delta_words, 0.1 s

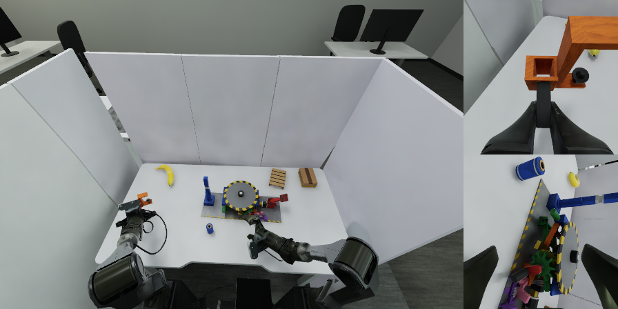R 69 831 335, -61 50 61, -22 -85 48, 98. L -425 807 393, -35 65 67, 92 9 39, 14. Camera 944, 0 73 68, 100 0 0

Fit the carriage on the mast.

R right 0 open 1 L right 55 up 41 away 32 tipnear 1 cw 11 tipleft 2 close 14
